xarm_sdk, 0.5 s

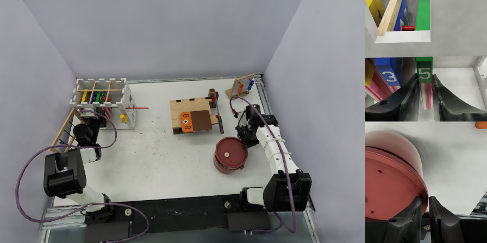R 236 -328 136, 20 -2 -98, 20 -98 6, 7. L 456 354 158, 100 -6 -2, -6 -100 -1, 14. Camera -99 -21 995, 49 -3 -87, -7 -100 -1
right.set_servo_cartesian([235.8, -328.4, 135.7, 176.5, -11.2, 12.3])
right.set_gripper_position(72)
left.set_servo_cartesian([455.6, 354.2, 157.7, -163.0, -88.5, -20.7])
left.set_gripper_position(135)

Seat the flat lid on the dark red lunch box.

right.set_servo_cartesian([232.0, -326.5, 130.1, 178.6, -11.5, 12.7])
right.set_gripper_position(0)
left.set_servo_cartesian([455.5, 354.3, 157.8, -162.7, -88.5, -20.9])
left.set_gripper_position(0)
